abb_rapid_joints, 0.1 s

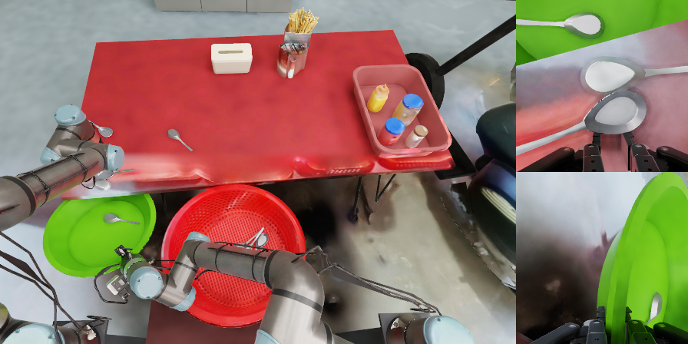R joints 158 -23 59 -166 -102 111, 282 413 -28, 43 50 -75, 57 49 66, 18. L joints 80 -60 102 -132 -90 1, 614 527 15, -1 0 -100, 18 98 0, 26. Camera -2 -2 1078, 49 -4 -87, -2 -100 3
T_ROB_R: MoveAbsJ [158.4,-22.9,59.0,-165.9,-102.3,111.0], vmax, fine, tool0;
T_ROB_R: g_MoveTo 18.1;
T_ROB_L: MoveAbsJ [80.0,-60.3,102.2,-131.6,-90.0,0.6], vmax, fine, tool0;
T_ROB_L: g_MoveTo 25.5;

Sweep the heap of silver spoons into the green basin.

T_ROB_R: g_MoveTo 0.2;
T_ROB_L: MoveAbsJ [79.9,-63.0,106.7,-133.6,-89.8,0.7], vmax, fine, tool0;
T_ROB_L: g_MoveTo 25.9;
